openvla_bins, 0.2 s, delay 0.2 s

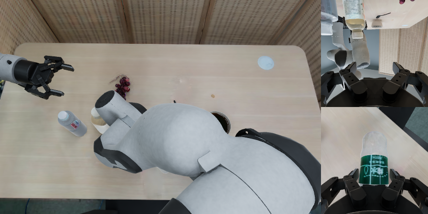R -34 174 853, 38 60 70, -64 72 -27, 73. L -308 -85 721, 97 22 -4, 22 -91 34, 85. Camera 894, 0 -35 -94

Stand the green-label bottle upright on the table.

128 128 128 129 128 128 52 128 128 128 128 128 128 255
